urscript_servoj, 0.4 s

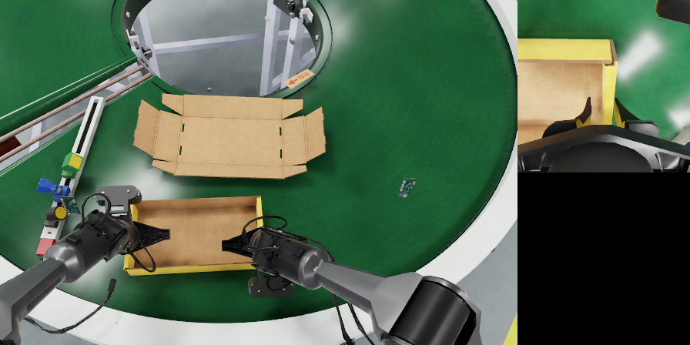R joints 48 104 -58 -29 36 -111, 289 -55 28, 41 2 -91, 5 -100 0, 8. L joints -24 92 -44 14 31 -37, 295 209 26, 32 2 -95, -6 100 0, 26. Camera -2 2 850, 48 -6 -88, -2 -100 5
servoj([0.8427, 1.8099, -1.0177, -0.5028, 0.6204, -1.9392]) # right
rq_move(229) # right
servoj([-0.4131, 1.6034, -0.7630, 0.2517, 0.5448, -0.6445]) # left
rq_move(176) # left

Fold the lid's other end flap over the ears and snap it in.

servoj([0.8531, 1.8217, -1.0175, -0.4935, 0.6274, -1.9490]) # right
rq_move(255) # right
servoj([-0.4049, 1.5857, -0.7713, 0.2804, 0.4810, -0.6281]) # left
